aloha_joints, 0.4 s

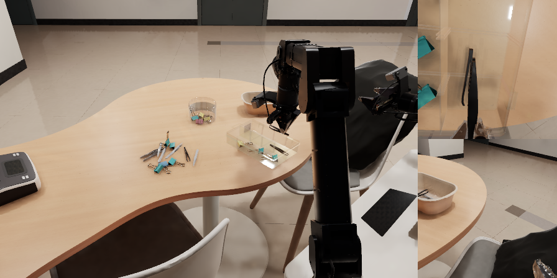R joints 7 2 0 -3 12 -2, 248 -315 132, 99 -9 -13, -8 -99 6, 88. L joints -42 127 116 -72 2 -45, 344 2 82, 4 -10 -99, 8 -99 11, 6. Camera -119 709 565, 63 -56 -53, -66 -75 0
[-0.727, 2.211, 2.021, -1.262, 0.034, -0.780, 0.07, 0.119, 0.040, 0.006, -0.053, 0.201, -0.038, 1.00]

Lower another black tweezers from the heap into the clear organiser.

[-0.747, 2.213, 1.888, -1.121, 0.067, -0.732, 0.00, 0.119, 0.040, 0.006, -0.053, 0.201, -0.038, 1.00]
